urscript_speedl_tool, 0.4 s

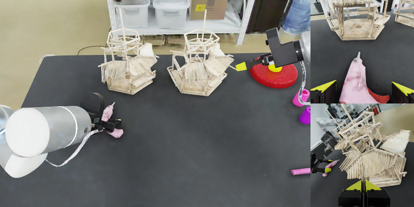R 270 557 653, -84 51 19, 47 51 72, 3. L -177 674 535, 25 71 66, 94 0 -35, 84. Camera 690, -1 74 67, 100 2 0

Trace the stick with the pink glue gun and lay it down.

speedl(in_tool([0.021, 0.019, 0.041, -0.10, 0.06, 0.16]), a=5) # right
rq_move(255) # right
speedl(in_tool([0.000, 0.000, 0.000, 0.00, 0.00, 0.00]), a=5) # left
rq_move(0) # left
